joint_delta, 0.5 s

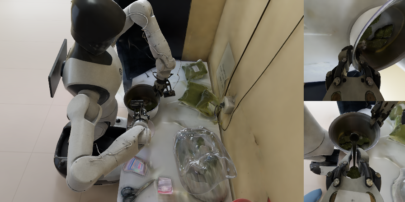R joints -142 10 123 -131 -36 -36 0, 239 -91 163, -3 88 -47, 100 6 3, 14. L joints 130 85 -114 -105 -44 -24 -30, 328 88 109, -18 -19 -97, -87 -43 24, 7. Camera 311 -726 1147, -1 59 -81, 100 3 1

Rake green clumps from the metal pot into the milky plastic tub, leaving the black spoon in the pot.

R455472486553406473339486 L500500500500500500500493
